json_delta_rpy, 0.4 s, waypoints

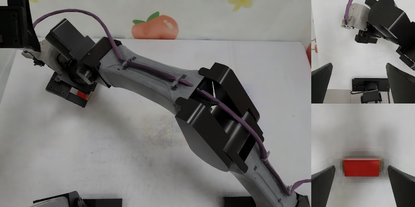R 332 252 45, 18 60 -78, 96 -30 -1, 87. L 276 277 326, 50 1 -86, -1 -100 -1, 87. Camera 59 48 614, 36 -1 -93, -1 -100 1

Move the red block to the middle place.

{"right": {"position": {"x": -2.0, "y": -5.1, "z": -10.3}, "rotation": {"roll": -0.8, "pitch": 0.4, "yaw": -0.3}}, "left": {"position": {"x": 0.0, "y": 0.0, "z": 0.2}}}
